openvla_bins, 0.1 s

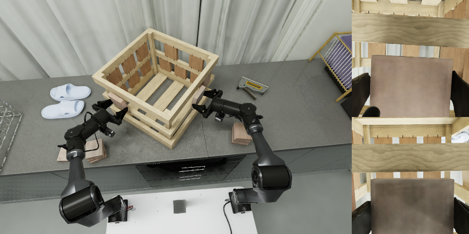R 102 -77 822, -81 -30 51, -54 72 -43, 77. L -252 -52 813, 54 -58 61, -83 -47 30, 77. Camera 882, -2 -51 -86

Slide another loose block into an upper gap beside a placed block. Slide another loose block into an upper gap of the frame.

127 128 129 128 128 128 152 128 128 129 128 128 128 154
